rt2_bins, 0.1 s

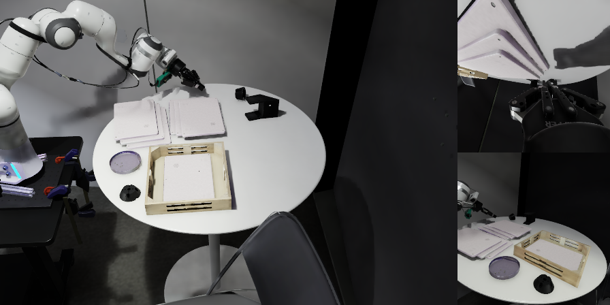R 707 367 59, 78 -33 -54, 30 94 -14, 7. Camera 828 -1202 1006, 0 76 -65, 100 0 0

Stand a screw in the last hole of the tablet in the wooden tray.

0 128 128 128 128 128 128 232
